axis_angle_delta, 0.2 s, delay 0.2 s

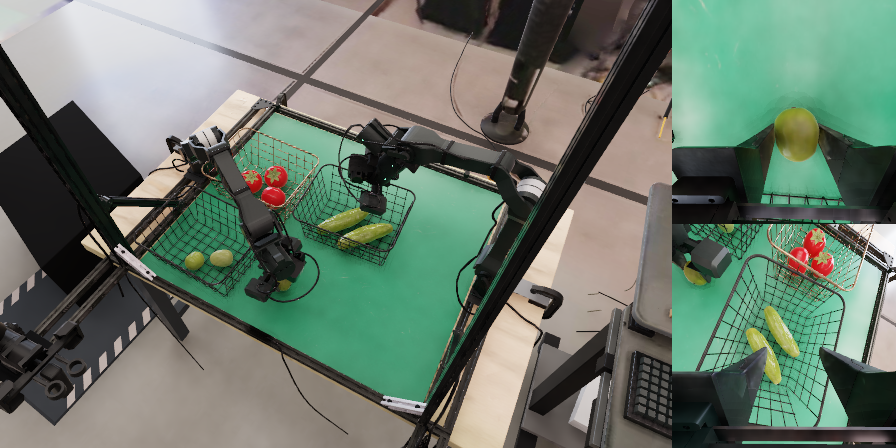R 28 -81 193, 3 47 -88, 91 36 23, 60. L -224 27 23, 2 -15 -99, -100 -2 -2, 44. Camera -688 -381 1093, 52 28 -81, 47 -88 0

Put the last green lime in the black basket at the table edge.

right position: 0.0 0.0 0.0; rotation: -0.52 -0.85 -0.11 0.1; gripper: 6.1
left position: 0.0 0.2 1.8; rotation: 0.32 -0.33 -0.89 1.0; gripper: 0.0
